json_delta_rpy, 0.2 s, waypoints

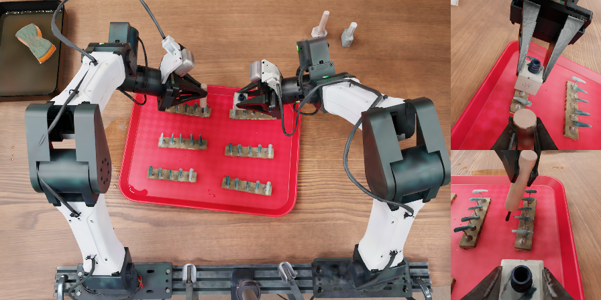R 384 -16 84, 6 91 -40, 99 -9 -6, 28. L 390 81 117, -2 -90 -43, -94 -14 33, 13. Camera 20 34 891, 29 -1 -96, -3 -100 0

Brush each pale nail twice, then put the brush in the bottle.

{"right": {"position": {"x": -0.1, "y": -0.1, "z": 0.0}, "rotation": {"roll": 0.1, "pitch": 0.0, "yaw": 0.0}, "grip": 0.00}, "left": {"position": {"x": -1.7, "y": -0.9, "z": -12.3}, "rotation": {"roll": -0.4, "pitch": 1.6, "yaw": -0.4}, "grip": 0.00}}
